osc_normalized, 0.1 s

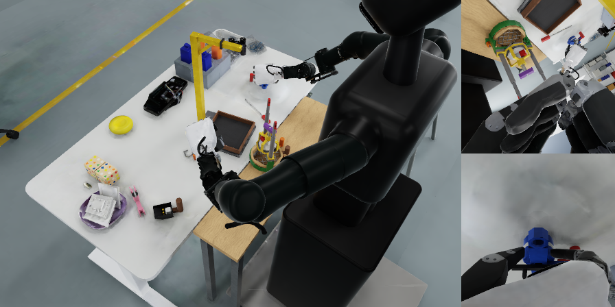R 553 -296 39, 30 -40 -86, 80 60 0, 30, tips -15 119 192, -16 175 200, -26 128 150, -48 134 143, -69 139 137. L 371 207 278, 0 -84 -54, 85 -29 44, 18, tips 57 136 191, 60 177 200, 60 135 146, 80 139 136, 101 145 128. Camera -145 775 1143, 40 -48 -78, -77 -64 0

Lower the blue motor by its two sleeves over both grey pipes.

[-0.002, 0.002, 0.000, -0.004, 0.002, 0.004, 1.00, 0.000, 0.026, -0.005, -0.002, -0.021, -0.003, 0.000, 0.000, 0.000, 0.000, 0.000, 0.000, 0.000, 0.000, 0.000, 0.000, 0.000, 0.000, 0.000, 0.000, 0.000, 0.54, 0.000, 0.000, 0.000, 0.000, 0.000, 0.000, 0.000, 0.000, 0.000, 0.000, 0.000, 0.000, 0.000, 0.000, 0.000]
